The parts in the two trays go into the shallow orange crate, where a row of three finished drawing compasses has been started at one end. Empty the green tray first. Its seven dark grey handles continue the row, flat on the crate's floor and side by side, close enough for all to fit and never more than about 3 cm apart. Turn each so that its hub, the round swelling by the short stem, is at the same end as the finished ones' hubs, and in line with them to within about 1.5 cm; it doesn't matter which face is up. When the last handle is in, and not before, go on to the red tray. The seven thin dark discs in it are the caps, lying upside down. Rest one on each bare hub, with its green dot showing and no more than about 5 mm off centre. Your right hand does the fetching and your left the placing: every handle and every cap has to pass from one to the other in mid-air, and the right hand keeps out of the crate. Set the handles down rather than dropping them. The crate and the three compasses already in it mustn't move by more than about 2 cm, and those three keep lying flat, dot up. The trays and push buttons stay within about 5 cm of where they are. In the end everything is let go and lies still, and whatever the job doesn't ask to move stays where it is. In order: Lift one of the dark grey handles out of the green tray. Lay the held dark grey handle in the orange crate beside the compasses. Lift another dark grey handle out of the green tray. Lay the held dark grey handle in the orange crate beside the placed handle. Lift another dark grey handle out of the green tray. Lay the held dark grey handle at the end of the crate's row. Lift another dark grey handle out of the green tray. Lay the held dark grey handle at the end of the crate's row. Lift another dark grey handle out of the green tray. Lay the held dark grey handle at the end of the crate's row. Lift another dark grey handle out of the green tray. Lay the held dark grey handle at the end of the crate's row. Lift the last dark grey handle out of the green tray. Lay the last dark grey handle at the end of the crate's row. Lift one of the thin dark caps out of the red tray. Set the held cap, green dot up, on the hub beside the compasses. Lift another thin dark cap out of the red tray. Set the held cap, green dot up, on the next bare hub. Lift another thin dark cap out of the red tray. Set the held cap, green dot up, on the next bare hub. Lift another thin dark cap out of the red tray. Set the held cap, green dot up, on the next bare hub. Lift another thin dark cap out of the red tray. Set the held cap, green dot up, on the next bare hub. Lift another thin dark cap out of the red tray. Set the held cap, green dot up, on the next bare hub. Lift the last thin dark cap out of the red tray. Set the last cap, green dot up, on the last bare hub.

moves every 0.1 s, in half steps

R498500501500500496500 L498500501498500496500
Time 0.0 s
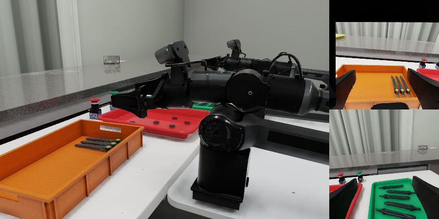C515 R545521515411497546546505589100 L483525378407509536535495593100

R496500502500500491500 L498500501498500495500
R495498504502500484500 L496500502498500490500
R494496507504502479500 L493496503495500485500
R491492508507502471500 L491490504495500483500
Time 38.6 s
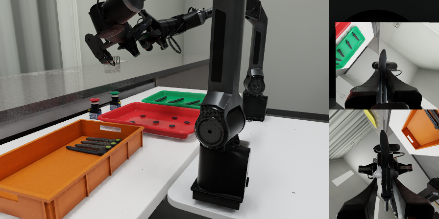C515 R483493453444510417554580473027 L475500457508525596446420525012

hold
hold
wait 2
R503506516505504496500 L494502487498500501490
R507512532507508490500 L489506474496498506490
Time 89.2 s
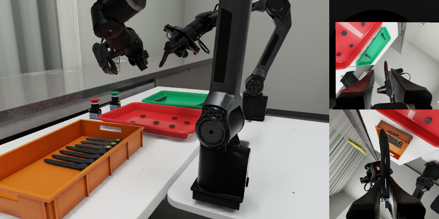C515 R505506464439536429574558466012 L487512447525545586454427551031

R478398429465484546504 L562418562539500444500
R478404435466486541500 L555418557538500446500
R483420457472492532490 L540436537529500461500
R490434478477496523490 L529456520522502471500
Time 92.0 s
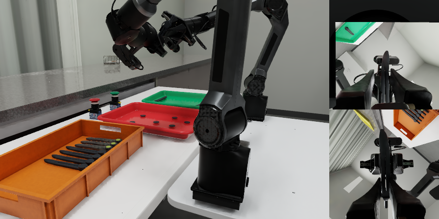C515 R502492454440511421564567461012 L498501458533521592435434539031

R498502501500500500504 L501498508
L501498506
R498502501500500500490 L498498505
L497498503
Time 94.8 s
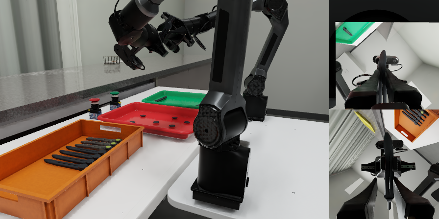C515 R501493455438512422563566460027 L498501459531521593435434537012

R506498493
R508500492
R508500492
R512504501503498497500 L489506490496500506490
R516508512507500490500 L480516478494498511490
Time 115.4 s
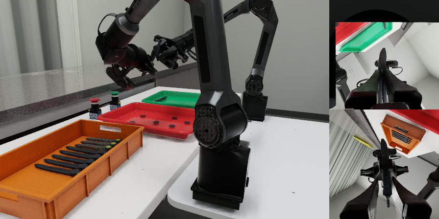C515 R496512468436526428573551454022 L490519465537533587433445550012

R519526568522512481500 L459528431481508532490
R516528572525512478500 L456532425480510535490
R510522559521510482500 L465528441484508529490
R506526559520510480500 L465530439482508530490
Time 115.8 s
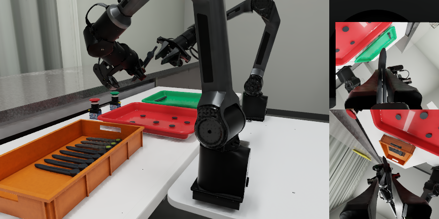C515 R499516477437541434576548457022 L484523454535547581445440558012

R501530563522510480500 L460534434481506532490
R498528555520510480500 L464530444483506527490
R493534560522512480500 L460534439482506528490
R490542566523514477500 L455536432479506531490
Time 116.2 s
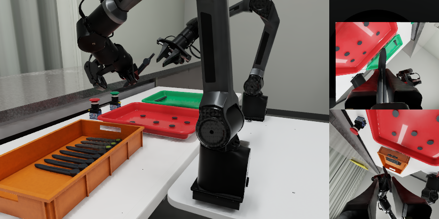C515 R500520484440554441580545461022 L480527444531558575457438566013

R488538562519512479500 L458532440482504528490
R486540567522514480500 L454534435481504530490
R486542574523516479500 L450536430480506533490
R489538568522514481500 L455532437481506530490
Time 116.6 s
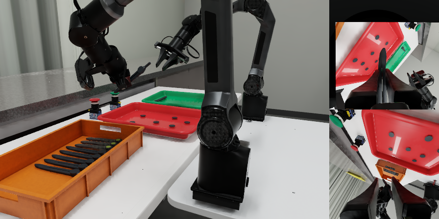C515 R499525492446567448584539462022 L475530434525569568470439573013

R488540573524516481500 L450534435481504530490
R488542577528516479500 L444534428480504533490
R488536573525516482500 L448532436481504530490
R490536577528516483500 L443534431478504534490
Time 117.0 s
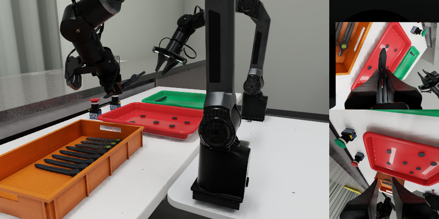C515 R499531500453578458587532463022 L470533424518577561482442579013

R490538581530516483500 L438536424477504536490
R488534577528516485500 L442534432478502534490
R489534579530514485500 L437534427478502534490
R489532584532514484500 L435538422474504535490
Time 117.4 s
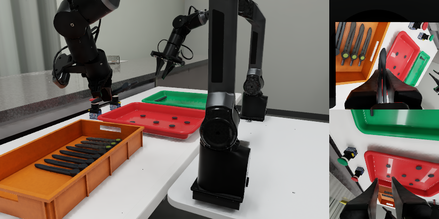C515 R498536509461586468589526462022 L464536415509584553494447585013

R488528577531512486500 L440536428478504534490
R490530577531512486500 L438536423476504535490
R491530578532512484500 L435536417475504537490
R490526572531510486500 L438534423476504535490
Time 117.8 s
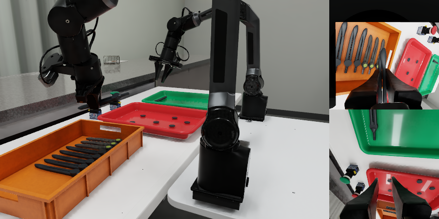C515 R498542518470593479590520460022 L459539405499589545506455589013

R492524576533510486500 L436534419474504535490
R493526579537510486500 L430532415471504539490
R494520575534508487500 L435530422474504535490
R495522579536508487500 L433530418472506536490
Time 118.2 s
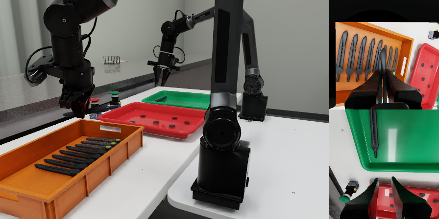C515 R498547525481598490590513458022 L453542395488592537515465592013

R495522583537508486500 L428530411471506539490
R495518579536506488500 L432528419472506536490
R497518578536506488500 L432532420470506535490
R498516575536504488500 L436536423470508535490
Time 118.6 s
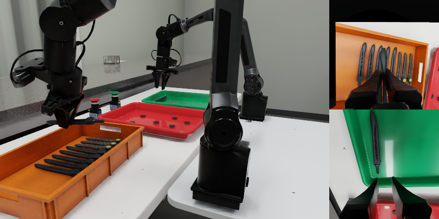C515 R499553533491600501589508456022 L446545386477593530523476594013

R497514573535504491500 L437538427469508533490
R495506563533502494500 L445534439474506526490
R494502555529500496500 L451534447477504523490
R494500551528498499500 L456536454478504520490
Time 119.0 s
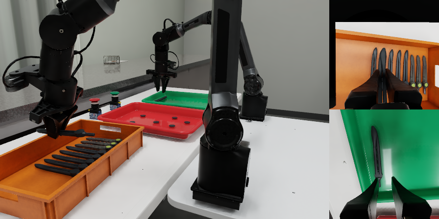C515 R500557538499600509588505453022 L443549381471593524528485595013

R493498549526498500500 L458536455478506520490
R494494546524496500500 L460532459478506520490
R491492545525496502500 L461528460480504520490
R491490545525496502500 L462526462481504517490
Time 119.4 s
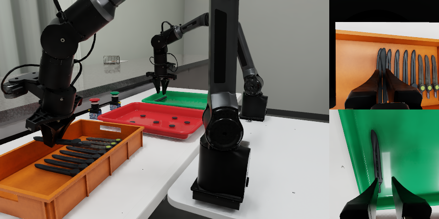C515 R501559540502599512588503453022 L442552379468593521531489594013

R491490545525496502500 L462526462481504517490
R490490546525494502500 L462524462481504517490
R491488543523494503500 L464520463481504517490
R489484540521494504500 L466516467483502516490
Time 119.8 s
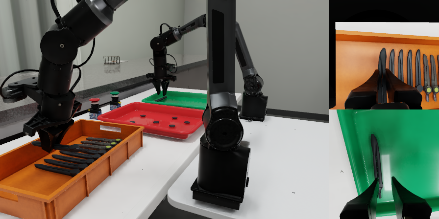C515 R501561541505599514588503452022 L441555377468593519533492594013

R488482538520494506500 L467512469485502515490
R489480535520494506500 L467510471487502515490
R489480535520494506500 L469508470487502515490
R489480535520492506500 L470508472487502515490
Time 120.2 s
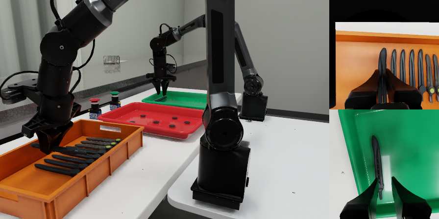C515 R501561542505599516588503452022 L440556376467593518534494594013

R490482533518492505500 L472506477489500514490
R493484525513494505500 L476500484492500512490
R496486515508496503500 L483498490495500509490
R499490507 L489496494
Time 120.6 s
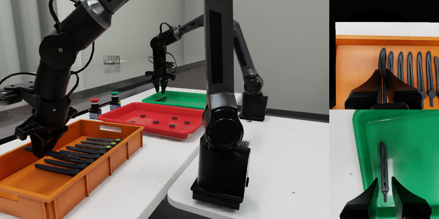C515 R499559545502598522589508455022 L437556374463592514534499594013

R501496502 L495498498
hold
hold
hold
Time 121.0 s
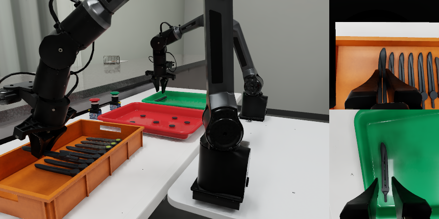C515 R500558546502597522589508455022 L437556374462591514534500594013

hold
R498510496498502496500 L500510500
R498518495498502495500 L502520499
R493524494495502493500 L502530499
R490530493494500492500 L503536501
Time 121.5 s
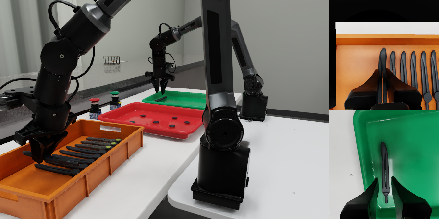C515 R499560546503598522589507455022 L437560373462592513535501594013

R492532492493500490500 L503536501
R496532491493502490500 L503532501
R500524491494502492500 L501520502
R501522493495502493500 L500516504
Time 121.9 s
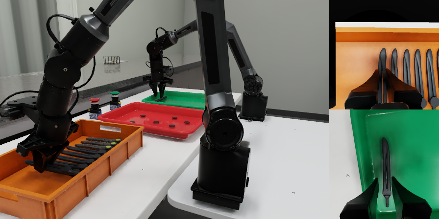C515 R498564545506598521590504456022 L437564373462591513535501594013

R501520493496502495500 L500514504
R501520493496504495500 L501514502
R502522495 L503514501
R500524496 L503514503
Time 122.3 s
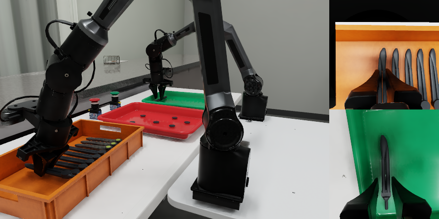C515 R498566544508598520590502455022 L437567373461591513535501594013

R500522496 L502512504
R500520496 L502510504
R502516495 L502506504
R504514494 L503504503
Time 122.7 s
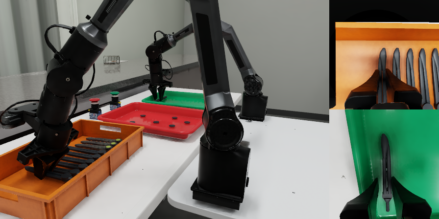C515 R497567544507598520589503455022 L437568373461591513535501594013

R505514496
R505512496
R505512496497500497485 L503500503502498499514
R503510497497500499485 L503500503502498499508
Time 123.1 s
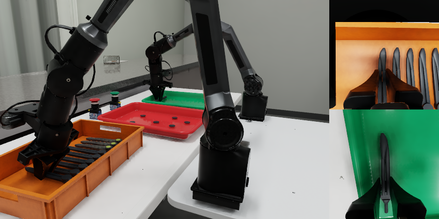C515 R497568544508598520589502455013 L437568373461591513535501594018

R503506497497500499494 L503500501502498499505
R503506497
R503506497
R503506497
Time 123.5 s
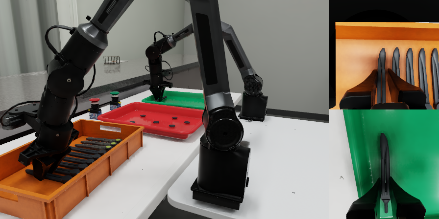C515 R497568544508598519589502455012 L438568373461591514534500594020

R503506497
R501504497
R501504497
R502504499
R501504497
R502504499
R502504499
R502504499
R502504499
R502504499
R502504499
R501504497
R501504497
R502504499
R501488497 L500482500
R501474497 L500466500
R496446491495496509490 L502436504504498498500
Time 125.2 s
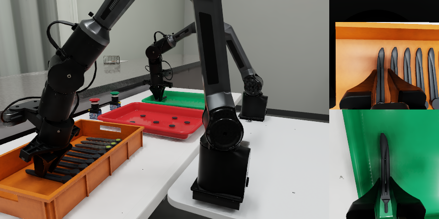C515 R497568544508598518589501455012 L438565374462591514534500594020

R491420484492494517490 L500414509505496498500
R486394473488490527504 L508400529518488490500
R488382468483488531500 L520398546526482484500
R488394457481486532490 L533418560530480478500
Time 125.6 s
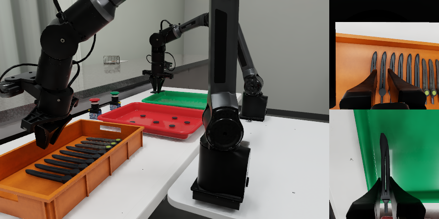C515 R495555538494599508590509458012 L440550378465592520527489596020

R489410450479486531490 L540438567530484474500
R491434460484490524504 L535462559523490477500
R489442455483490525500 L537474565523490472512
R487442447481490526490 L539478575524490470512
